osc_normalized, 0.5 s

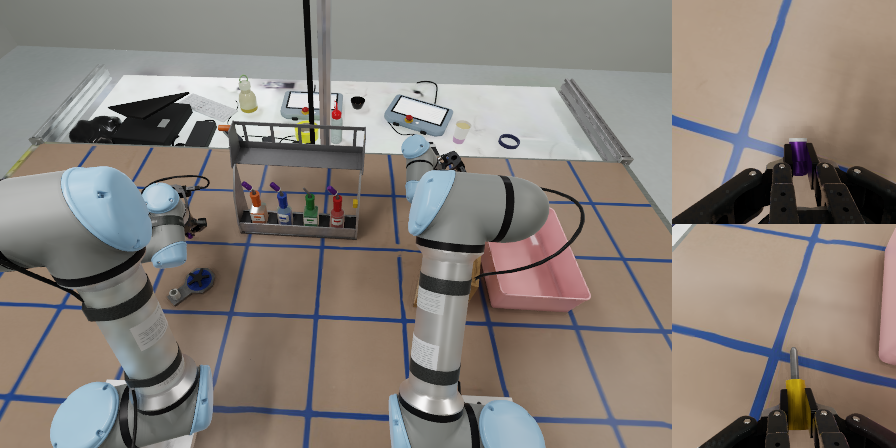R 756 -437 46, 16 -55 -82, -96 -28 0, 18. L 556 413 50, 37 16 -92, 30 -95 -5, 16. Camera -110 -63 949, 63 1 -78, 4 -100 1

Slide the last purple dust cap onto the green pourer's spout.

[0.000, 0.000, 0.000, 0.000, 0.000, 0.000, 1.00, 0.053, -0.643, 0.499, 0.368, 0.331, -0.829, 1.00]
